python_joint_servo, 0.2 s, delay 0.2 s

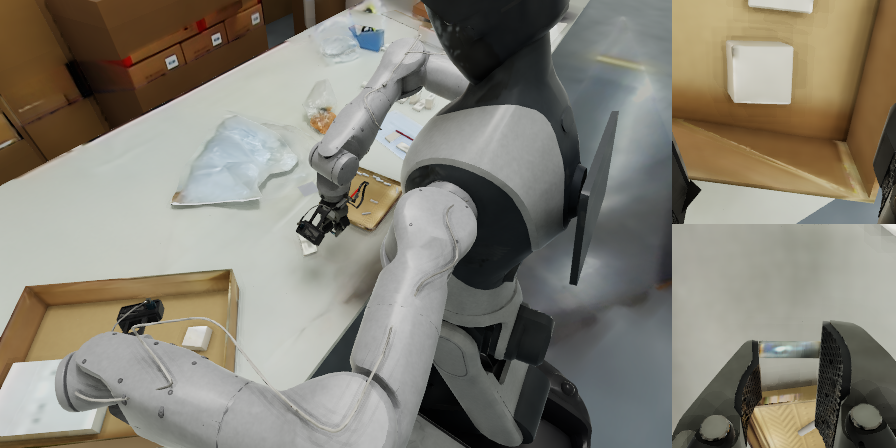R joints 12 -87 -23 -94 5 8 69, 304 50 82, 0 0 -100, 99 -12 0, 24. L joints -17 14 17 -88 13 -55 -52, 311 566 167, 29 -24 -93, -64 -77 0, 79. Camera -95 609 874, 38 -55 -74, -82 -57 0
right.servo_j([0.213, -1.519, -0.397, -1.646, 0.079, 0.141, 1.205])
right.gripper.move(0.024)
left.servo_j([-0.305, 0.243, 0.304, -1.543, 0.235, -0.956, -0.900])
left.gripper.move(0.079)

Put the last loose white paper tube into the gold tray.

right.servo_j([0.252, -1.321, -0.454, -1.770, 0.030, 0.072, 1.166])
right.gripper.move(0.000)
left.gripper.move(0.080)
